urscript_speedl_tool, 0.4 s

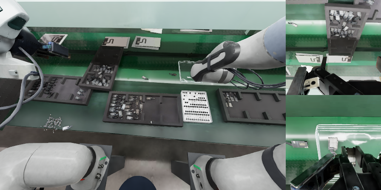R 361 658 506, 1 95 31, -100 0 5, 21. L -330 303 334, 5 86 51, -100 2 8, 88. Camera 704, -3 88 47, 100 3 0

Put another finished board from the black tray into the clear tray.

speedl(in_tool([0.013, 0.004, 0.047, 0.01, 0.03, 0.00]), a=5) # right
rq_move(255) # right
speedl(in_tool([0.000, 0.000, 0.000, 0.00, 0.00, 0.00]), a=5) # left
rq_move(0) # left
